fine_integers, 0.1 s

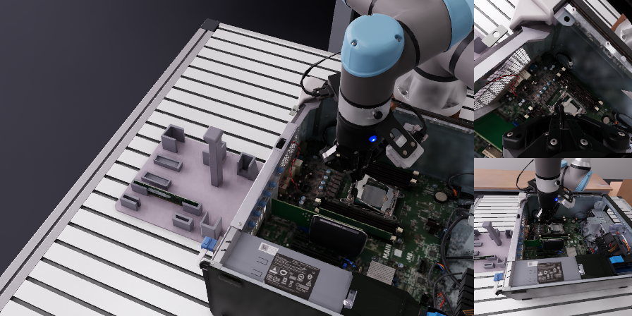R 333 -76 91, -12 6 -99, -64 76 12, 5. Camera 950 -21 828, -58 -27 -77, -41 91 0
33327,-7597,9126,10472,-28585,-1454,540

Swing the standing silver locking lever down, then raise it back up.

32028,-8526,10419,14340,-26451,-1870,1979
